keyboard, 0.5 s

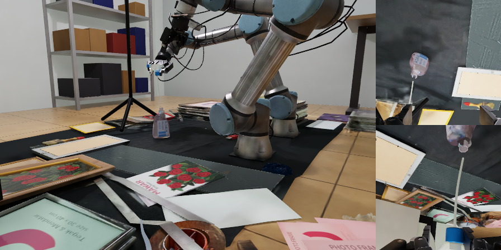R -160 -3 1359, -19 52 -84, 98 7 -18, 46. L -83 -84 1195, -40 88 25, -54 -1 -84, 88. Camera 327, 0 19 98, 100 0 0

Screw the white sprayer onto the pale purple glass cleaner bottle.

R> d5 f48 s1 x41
